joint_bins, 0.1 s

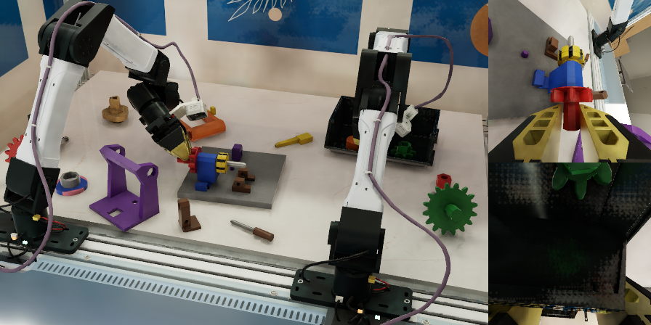R joints 0 150 142 -80 -15 89, 503 -255 42, 3 26 -97, -100 -4 -4, 51. L joints -16 122 78 -71 56 64, 257 85 70, -45 -73 -51, -72 -5 70, 20. Camera -816 -344 756, 82 23 -52, 27 -96 0

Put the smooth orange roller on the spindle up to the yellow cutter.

128 128 127 129 128 128 137 128 128 128 128 128 128 0
